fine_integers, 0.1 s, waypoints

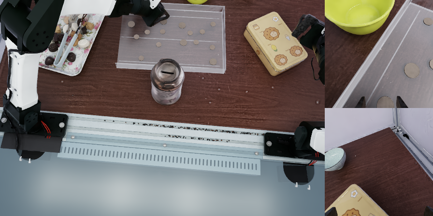R 326 -404 157, 88 -12 -46, -25 -94 -24, 95. L 412 40 44, 39 -59 -71, -83 -56 1, 35. Camera -166 5 817, 30 1 -95, 9 -100 2
32594,-40448,15710,-25688,5339,-15965,9460,41206,4036,4423,23042,-12239,9464,3522

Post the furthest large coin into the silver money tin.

32597,-40448,15718,-25686,5339,-15968,9460,40515,4254,2760,23226,-12180,9288,3533
